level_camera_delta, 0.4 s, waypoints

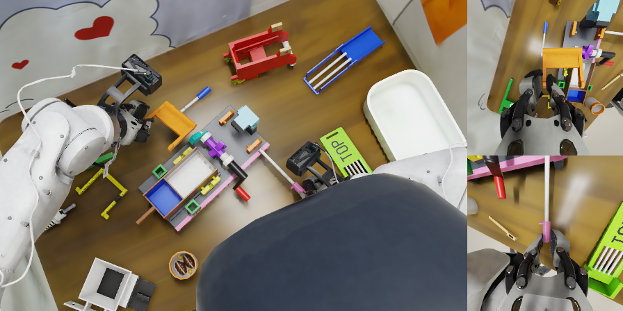R 158 970 128, -47 87 14, 70 27 67, 13. L -177 840 258, 30 88 38, 77 1 -63, 7. Camera 1030, 0 98 21, 100 0 0

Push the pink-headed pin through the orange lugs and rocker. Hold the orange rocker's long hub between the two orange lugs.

R500499503501500500487 L548495504487505512493
